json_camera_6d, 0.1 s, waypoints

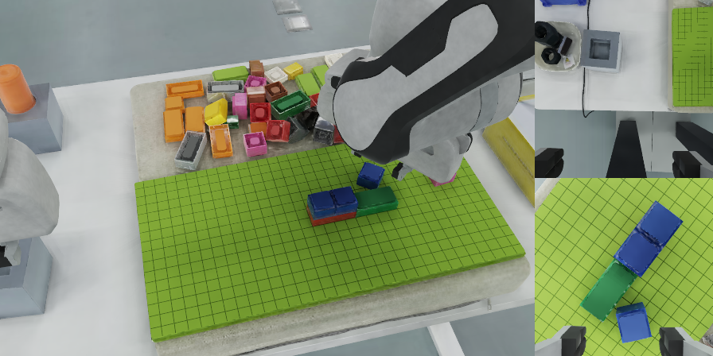R 156 -26 724, 0 62 78, -77 -50 40, 52. L -263 70 428, -1 64 76, 98 -15 15, 78. Camera 621, 0 -63 -78
{"right": {"position": [0.156, -0.026, 0.724], "rotation": [-0.637, 0.604, -0.478, -0.771, -0.498, 0.398], "gripper": 0.052}, "left": {"position": [-0.263, 0.070, 0.428], "rotation": [-0.213, -0.749, 0.628, 0.977, -0.155, 0.147], "gripper": 0.078}}

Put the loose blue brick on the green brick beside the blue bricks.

{"right": {"position": [0.155, -0.030, 0.744], "rotation": [-0.494, 0.670, -0.555, -0.869, -0.384, 0.311], "gripper": 0.054}, "left": {"position": [-0.263, 0.070, 0.428], "rotation": [-0.213, -0.749, 0.628, 0.977, -0.155, 0.147], "gripper": 0.078}}
